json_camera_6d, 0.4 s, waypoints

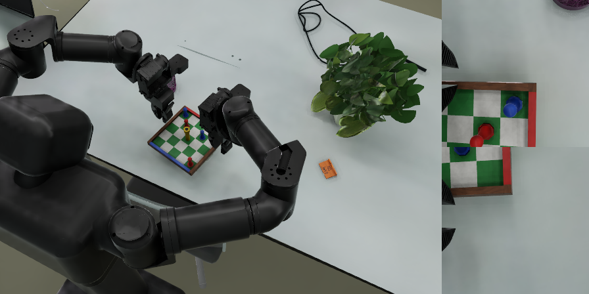R -1 0 1304, 4 49 87, 76 56 -34, 24. L -189 -99 1365, 0 51 86, 78 54 -32, 17. Camera 1236, 0 -51 -86
{"right": {"position": [-0.001, 0.000, 1.304], "rotation": [0.653, -0.673, 0.348, 0.756, 0.557, -0.343], "gripper": 0.024}, "left": {"position": [-0.189, -0.099, 1.365], "rotation": [0.624, -0.674, 0.396, 0.782, 0.538, -0.316], "gripper": 0.017}}

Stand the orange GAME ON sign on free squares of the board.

{"right": {"position": [0.153, 0.003, 1.288], "rotation": [0.781, -0.620, 0.082, 0.584, 0.676, -0.450], "gripper": 0.024}, "left": {"position": [-0.232, -0.124, 1.363], "rotation": [0.666, -0.665, 0.339, 0.745, 0.570, -0.347], "gripper": 0.018}}
